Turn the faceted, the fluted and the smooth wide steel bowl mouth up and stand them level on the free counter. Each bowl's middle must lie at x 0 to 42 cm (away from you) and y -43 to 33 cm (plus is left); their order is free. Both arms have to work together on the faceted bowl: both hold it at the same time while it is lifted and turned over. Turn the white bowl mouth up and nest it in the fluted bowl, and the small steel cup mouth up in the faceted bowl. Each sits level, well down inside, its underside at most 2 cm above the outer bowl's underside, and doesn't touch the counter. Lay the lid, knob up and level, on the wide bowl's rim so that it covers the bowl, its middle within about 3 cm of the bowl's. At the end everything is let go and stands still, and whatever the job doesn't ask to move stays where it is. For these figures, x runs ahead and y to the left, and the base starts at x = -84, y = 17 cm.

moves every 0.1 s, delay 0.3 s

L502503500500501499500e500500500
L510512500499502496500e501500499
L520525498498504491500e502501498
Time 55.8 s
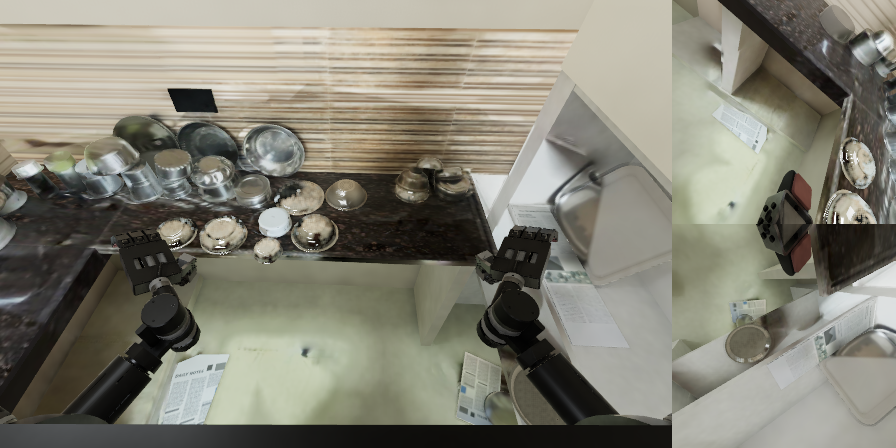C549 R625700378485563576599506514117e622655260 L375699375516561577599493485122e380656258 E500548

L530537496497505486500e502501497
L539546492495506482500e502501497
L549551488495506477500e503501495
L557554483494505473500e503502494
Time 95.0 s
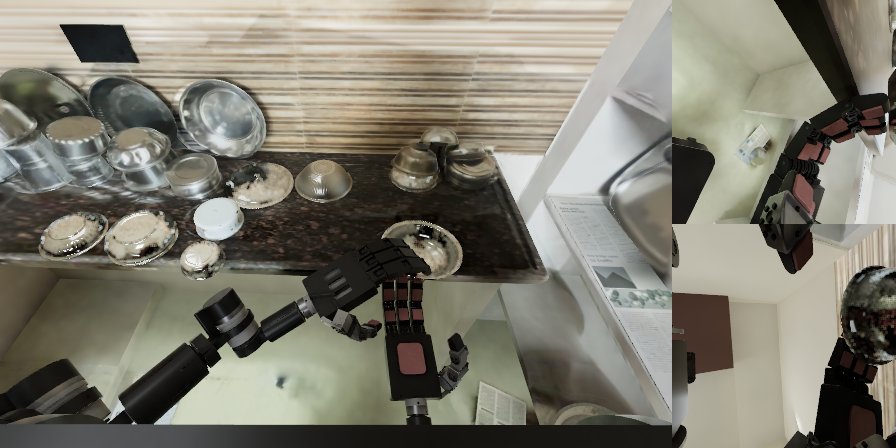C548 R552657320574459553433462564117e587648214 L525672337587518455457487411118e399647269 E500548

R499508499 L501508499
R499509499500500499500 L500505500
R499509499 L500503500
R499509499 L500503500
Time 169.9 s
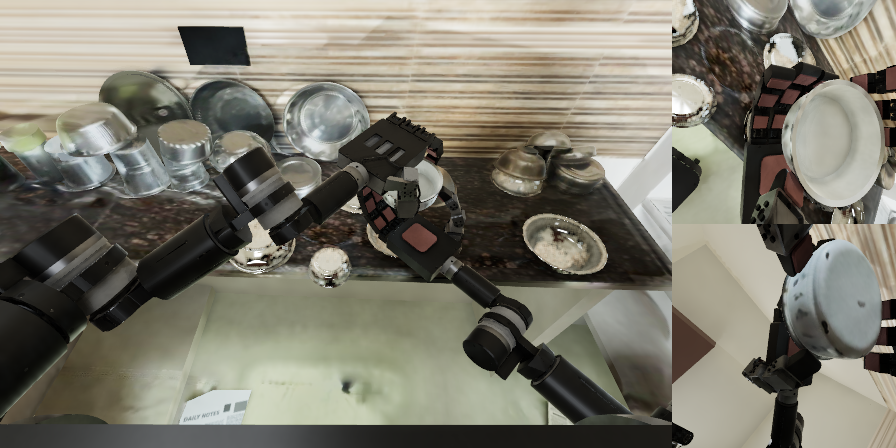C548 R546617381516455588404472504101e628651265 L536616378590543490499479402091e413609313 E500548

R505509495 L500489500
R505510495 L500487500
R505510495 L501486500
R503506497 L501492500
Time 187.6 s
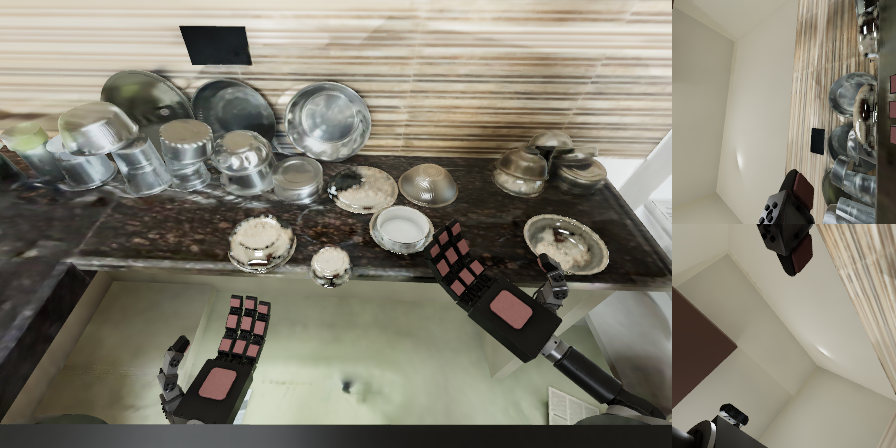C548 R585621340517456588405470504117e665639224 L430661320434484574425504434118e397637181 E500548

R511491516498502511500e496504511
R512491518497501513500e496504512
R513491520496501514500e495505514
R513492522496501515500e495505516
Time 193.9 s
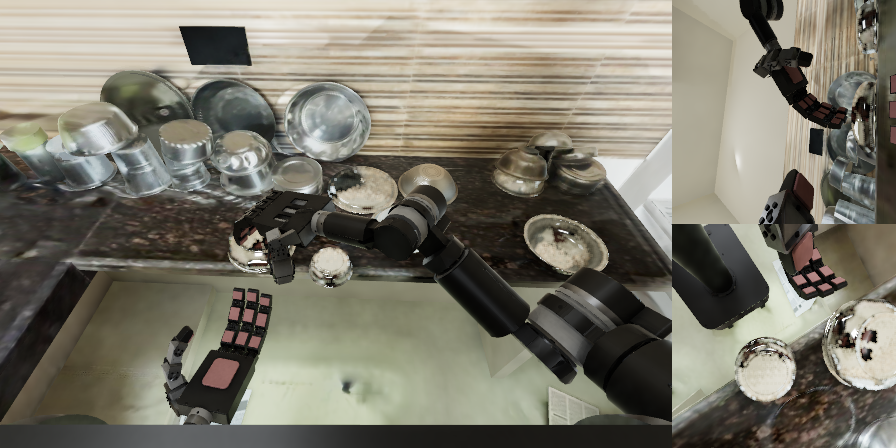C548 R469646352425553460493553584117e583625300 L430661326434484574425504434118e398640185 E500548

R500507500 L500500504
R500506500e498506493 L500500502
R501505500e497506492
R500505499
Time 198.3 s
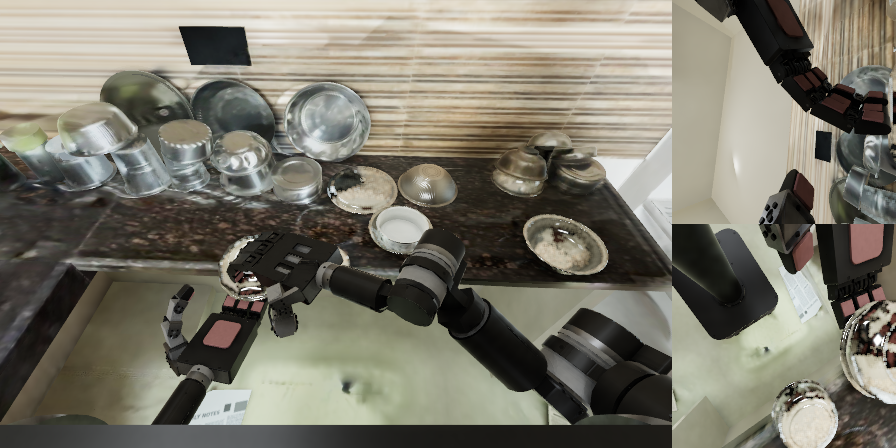C548 R472650327425554460492552585117e587637289 L433641338434484574425503434118e412640191 E500548

R500488498 L500486498
R499486498 L500485498
R500491499 L500490499
R500492499 L500491499
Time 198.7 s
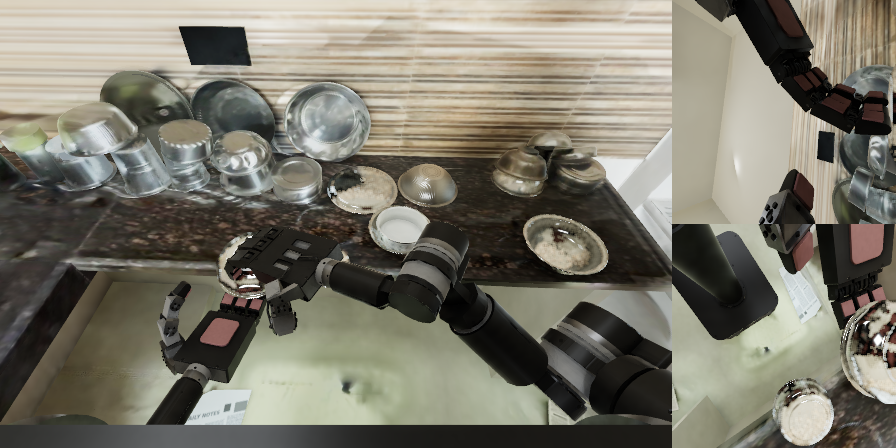C548 R472646326425554460492552585117e586635291 L433637338434484574425503434118e413639190 E500548

R500489498 L500488498
R499486497 L500485498
R500492498 L500490499
R500492498 L499491499
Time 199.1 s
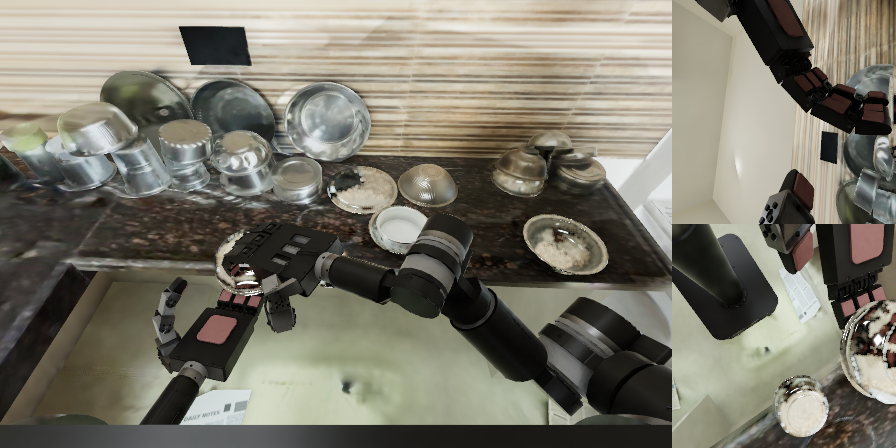C548 R472642326426554460493552585117e585633292 L433632337434484574425503434118e416637189 E500548

R500489498 L500488498
R499493499 L500492499
L500498500
hold
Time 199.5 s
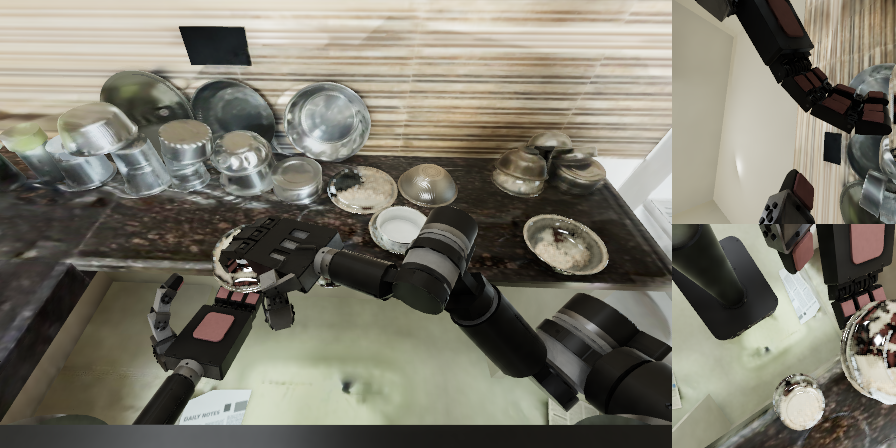C548 R472637325426554460493552585117e583632293 L433628336434484574425503434118e418636188 E500548

hold
B499495500
B499490500
B498485500
B498481500
B498479500
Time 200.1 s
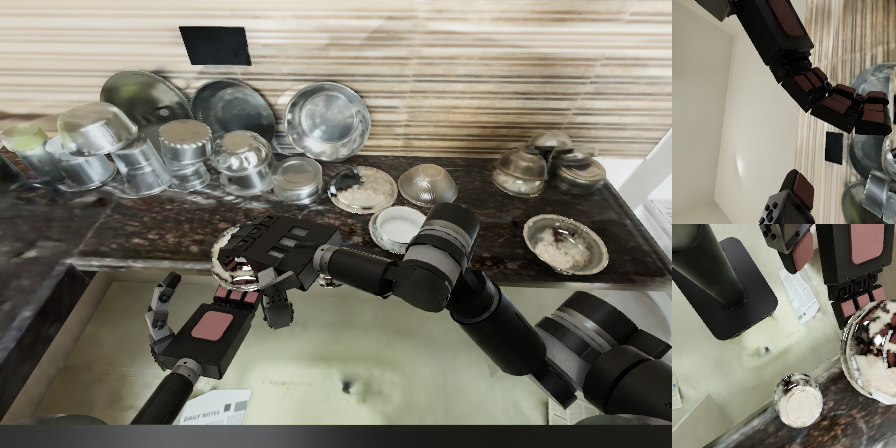C548 R472636325425554460493552585117e583631294 L433627336434484574425504434118e419635188 E500548

B498478500
B498478500
B498478500
B498479500
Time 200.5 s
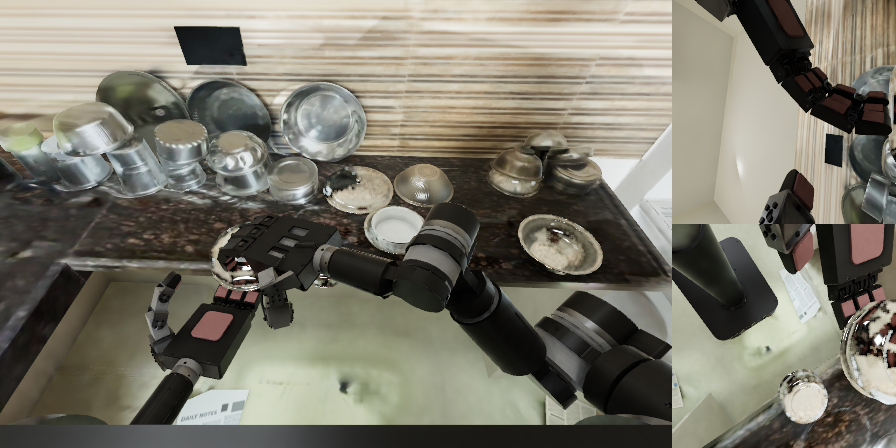C549 R467637319425554461494552585117e578632287 L429627331435484574424504435118e412636183 E500548

B497479500
B497479500
B497479500
B497478500
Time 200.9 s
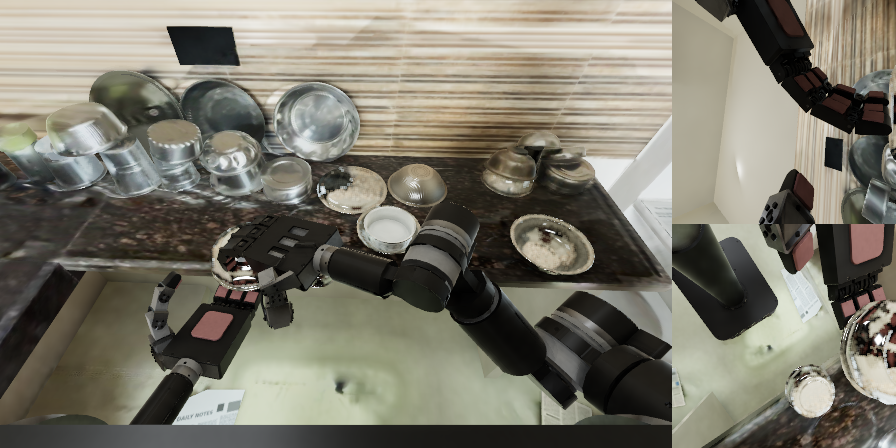C549 R472637322425554461493552585117e583632290 L433627334435484574425504434118e418636186 E500548

B498478500
B498478500
B498478500
B498479500
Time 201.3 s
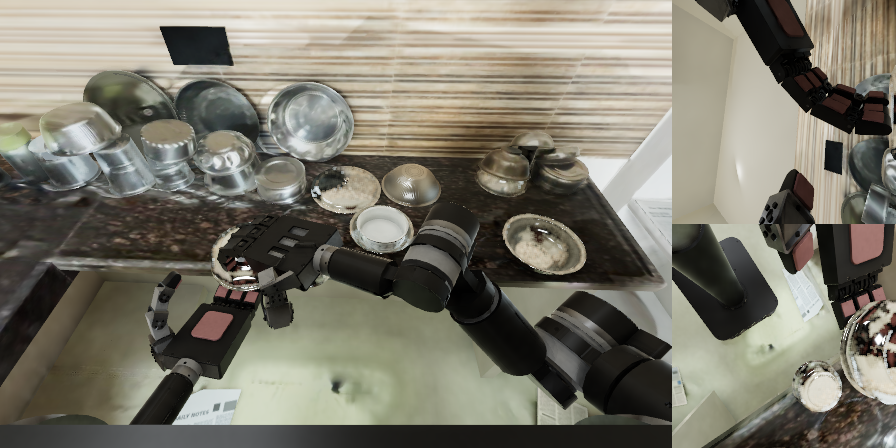C549 R473637321425554461493552585117e584632289 L434628332434484574425504434118e419637184 E500548

B497479500
B497479500
B497479500
B497479500
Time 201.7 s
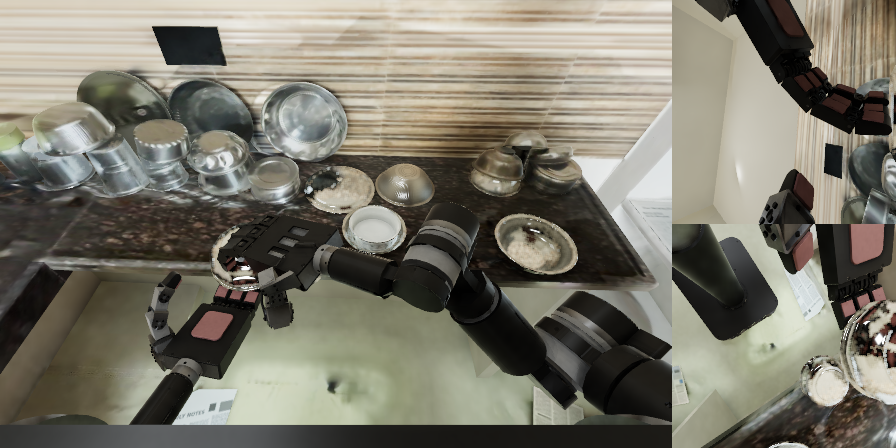C548 R477634323425554461493552585117e588629291 L438625334434484574425504434118e423634186 E500548

B498478500
B498478500
B498478500
B498478500
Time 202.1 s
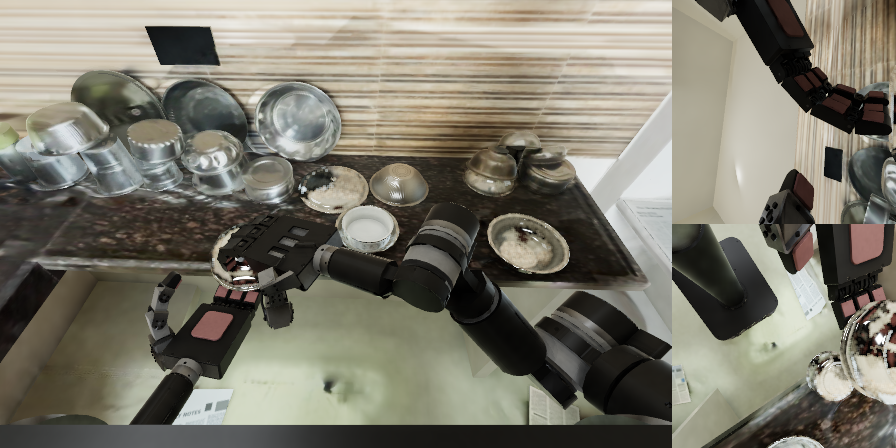C548 R470636322425554461493552585117e581631290 L431626334435484574424504435118e416635186 E500548

B497479500
B497479500
B497479500
B497479500
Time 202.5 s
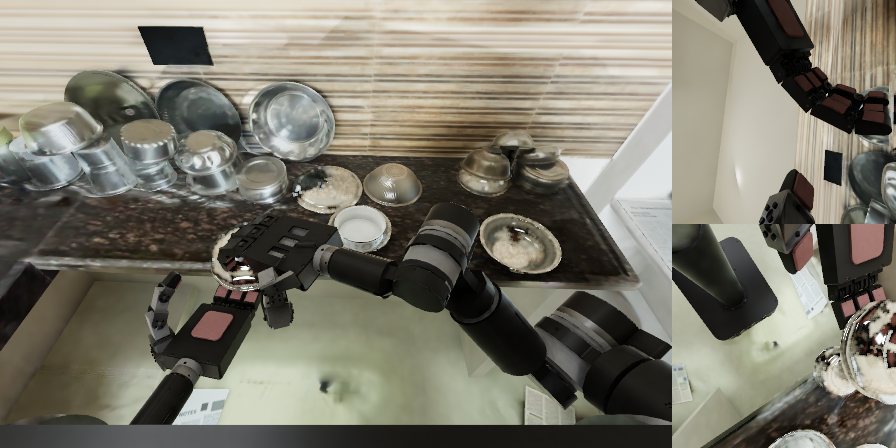C548 R471640324425554461493552585117e581635293 L432631336435484574425504434118e417640188 E500548

B498478500
B498478500
B498478500
B498478500
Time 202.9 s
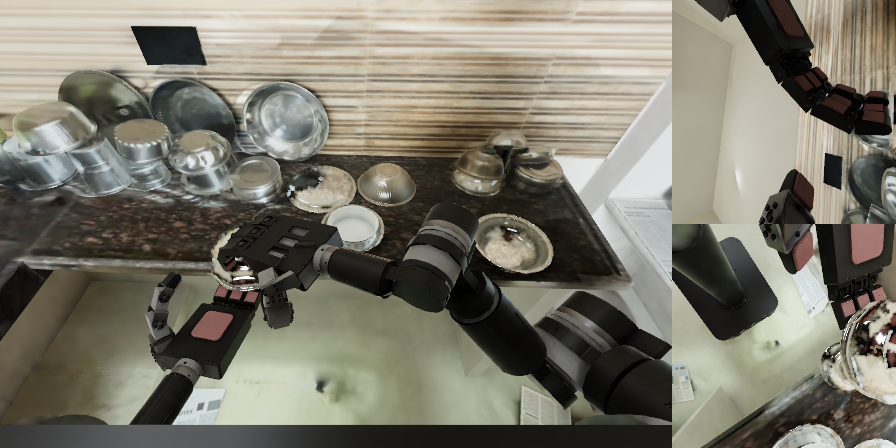C549 R469634324425554461494552585117e580629291 L430624335435484574424504435118e414633187 E500548

B497479500
B497479500
B497479500
B498479500
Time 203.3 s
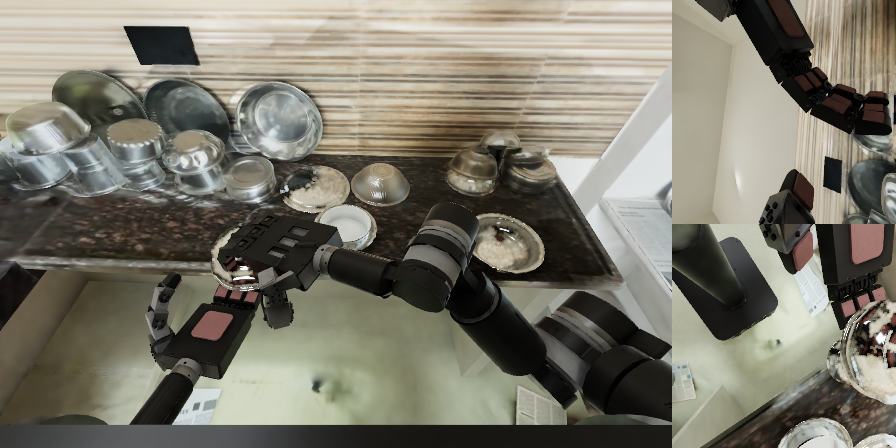C549 R473637324425554461493552585117e584632293 L434628336434484574425504434118e419637188 E500548

B498483500
B498488500
B498493500
hold
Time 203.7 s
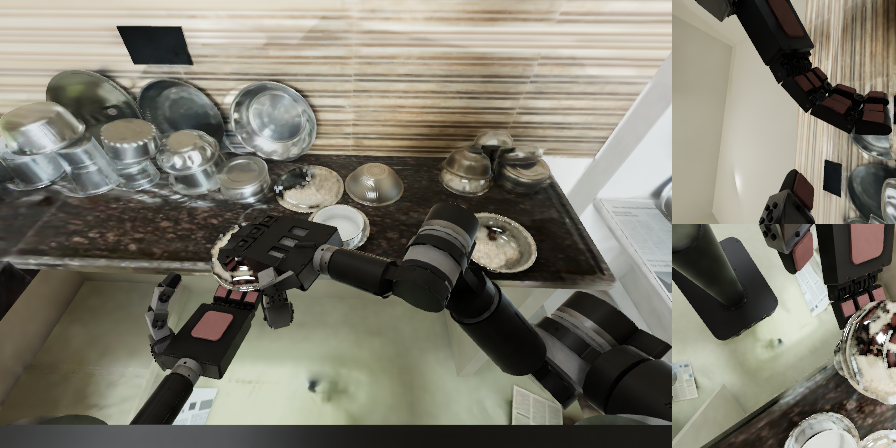C549 R473633325425554461493552585117e584628293 L435624336435484574425504434118e419633188 E500548

hold
hold
hold
R500498498499503501500 L503495502501503507500
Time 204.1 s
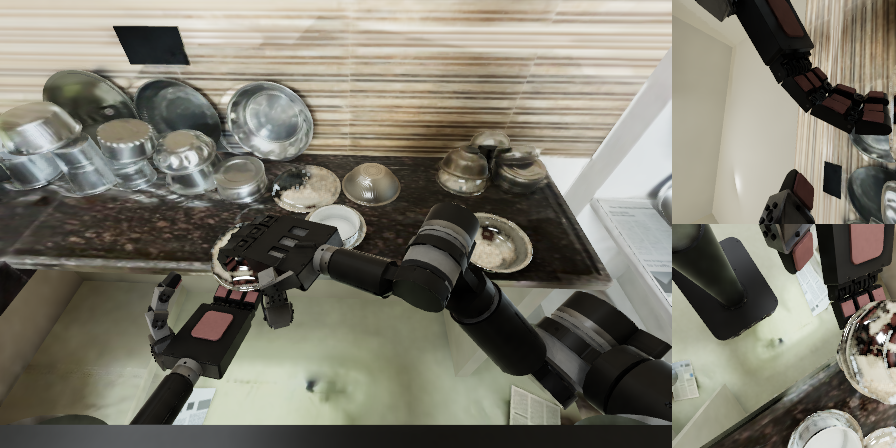C548 R477633326425554461493552585117e587628293 L438623338435484574425504434118e422632190 E500548

R500495497498506503500 L507491504503507512500
R499495497498505503500 L505492503503506509500
R500496498498504503500 L506493503503505509500
R501496498497505504500 L508491503503506511500
R501497498497505503500 L507492503503506510500
R501497498498505503500 L508493503504506510500
